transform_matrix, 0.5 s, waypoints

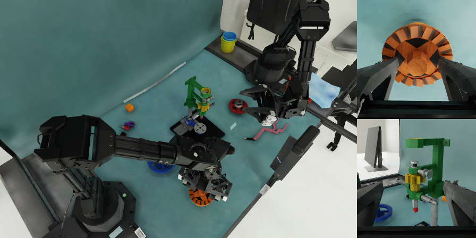R -102 -84 210, 67 70 26, 72 -70 2, 65. L -190 208 89, -1 0 -100, -95 -32 1, 45. Camera -332 450 824, 43 -42 -80, -69 -72 0
right matrix: -0.194 0.719 0.668 -0.102 -0.170 -0.695 0.699 -0.084 0.966 0.022 0.257 0.210; gripper: 0.065
left matrix: 0.324 -0.946 -0.007 -0.190 -0.946 -0.324 -0.005 0.208 0.003 0.008 -1.000 0.089; gripper: 0.045

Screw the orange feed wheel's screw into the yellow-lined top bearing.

right matrix: -0.194 0.718 0.668 -0.101 -0.170 -0.695 0.698 -0.085 0.966 0.022 0.257 0.211; gripper: 0.066
left matrix: 0.323 -0.946 -0.003 -0.190 -0.946 -0.323 -0.003 0.207 0.002 0.004 -1.000 0.089; gripper: 0.005
